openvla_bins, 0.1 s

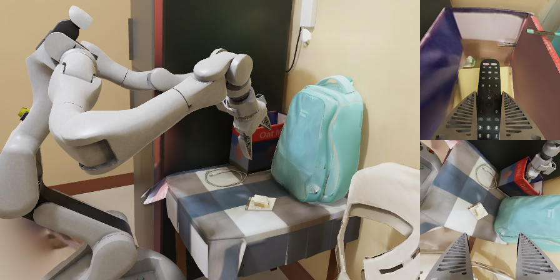R 149 5 1000, 32 51 80, 55 -78 28, 104. L 265 -16 1590, 49 67 56, 51 30 -81, 51. Camera 678, 0 -94 -34

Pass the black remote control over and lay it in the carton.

128 128 128 128 128 128 223 129 129 127 128 129 129 23
